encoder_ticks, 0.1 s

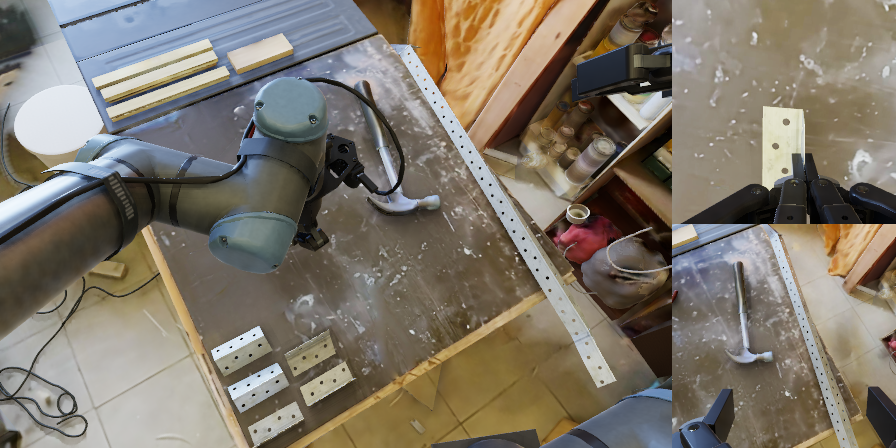R joints -73 -53 -112 -77 82 15, 369 -347 439, 49 -1 -87, -2 -100 -1, 87. L joints -113 -101 -117 -52 90 35, 404 -30 90, 0 0 -100, -85 -53 0, 2. Camera 91 -13 779, 43 -11 -90, -13 -99 6
1214,1442,777,1174,2980,2221,87,766,893,721,1457,3072,2442,2

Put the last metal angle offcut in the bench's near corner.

1214,1442,777,1174,2980,2221,88,731,980,615,1477,3072,2470,0
